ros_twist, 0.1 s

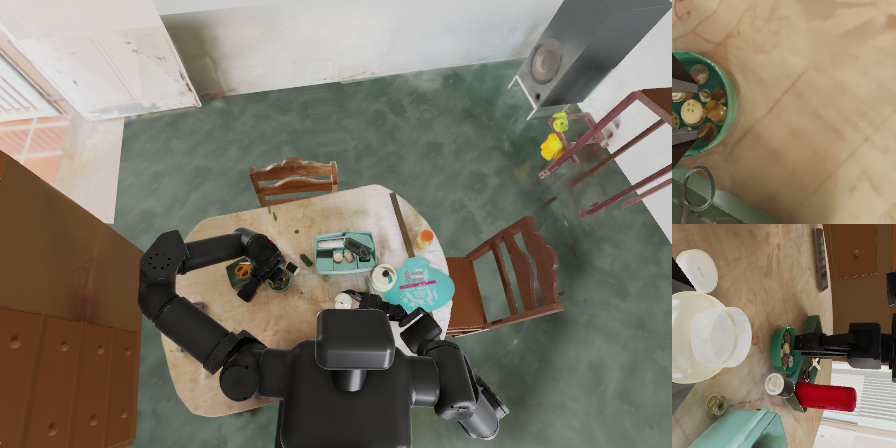R 234 9 41, 19 92 -34, 98 -20 0, 55. L 304 261 46, 0 0 -100, 52 86 -1, 27. Camera 17 40 1204, 41 1 -91, 5 -100 2

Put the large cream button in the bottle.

right_twist: {linear: {x: 0.000, y: 0.000, z: 0.000}, angular: {x: 0.00, y: 0.00, z: 0.00}}
right_gripper: {position: 0.015}
left_twist: {linear: {x: 0.001, y: -0.003, z: 0.001}, angular: {x: 0.00, y: 0.00, z: 0.00}}
left_gripper: {position: 0.027}
